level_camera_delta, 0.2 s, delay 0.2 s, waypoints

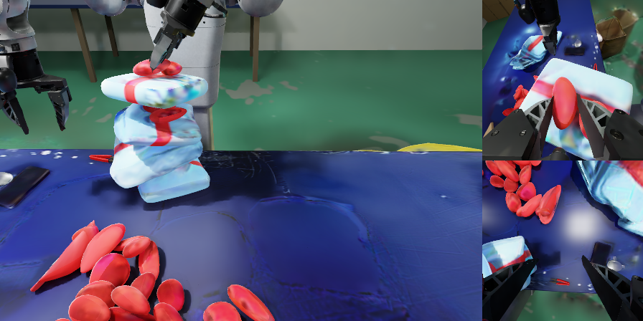R -426 365 625, 5 99 -11, -100 5 -1, 81. L -188 253 694, -56 80 -19, -2 21 98, 36. Camera 597, 0 59 81, 100 0 0

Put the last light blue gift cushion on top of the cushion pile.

R500500500500500500501 L501506500500499500464
